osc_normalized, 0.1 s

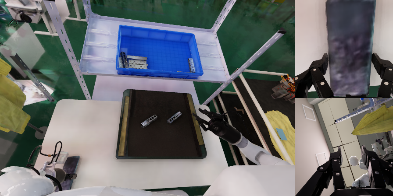R 355 -19 383, 43 87 25, -25 38 -89, 33. L 109 623 26, 9 0 -100, -7 -100 0, 74. Camera 73 324 938, 53 -14 -84, -2 -99 16

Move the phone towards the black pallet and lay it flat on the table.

[0.000, 0.000, 0.000, 0.000, 0.000, 0.000, 0.29, 0.063, -0.013, 0.000, -0.003, 0.001, 0.066, -0.32]
